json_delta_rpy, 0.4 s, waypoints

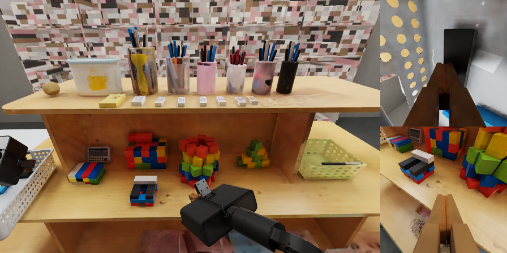R 475 1 95, 71 52 -47, 59 -81 0, 0. L 649 623 33, 56 12 -82, -81 -16 -57, 0. Base. Camera 132 -3 482, 89 3 -45, 2 -100 -1

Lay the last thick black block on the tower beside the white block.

{"right": {"position": {"x": 0.0, "y": 0.2, "z": 0.0}}, "left": {"position": {"x": -34.5, "y": -10.2, "z": 0.1}}}
